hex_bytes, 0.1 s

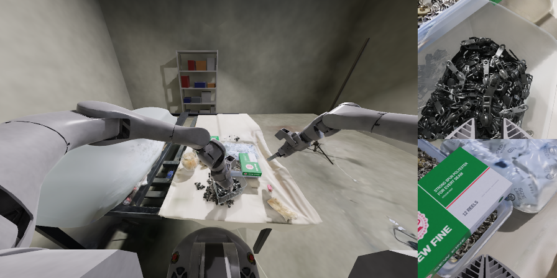R 378 476 571, -29 87 39, 81 1 59, 0. L 102 557 420, 27 93 26, 71 -1 -71, 23. Base. Camera 621, 0 50 87, 100 0 0

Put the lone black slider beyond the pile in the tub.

800800800800800800FFF80A7F17578347F17AECC9800800800
